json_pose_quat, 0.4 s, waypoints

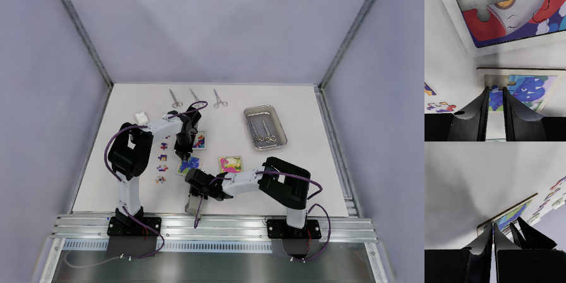R 204 86 14, 35 49 -80, 5 84 54, 0. L 297 133 18, 6 -1 -100, -19 -98 0, 15. Camera -176 0 942, 52 1 -86, 2 -100 0
{"right": {"position": [0.204, 0.086, 0.014], "rotation": [0.163, 0.075, 0.945, 0.272], "gripper": 0.000}, "left": {"position": [0.297, 0.133, 0.018], "rotation": [0.003, 0.995, -0.094, 0.030], "gripper": 0.015}}

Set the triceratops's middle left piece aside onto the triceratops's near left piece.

{"right": {"position": [0.203, 0.084, 0.011], "rotation": [0.154, 0.074, 0.949, 0.264]}, "left": {"position": [0.298, 0.133, 0.012], "rotation": [-0.001, 0.995, -0.098, 0.021], "gripper": 0.014}}
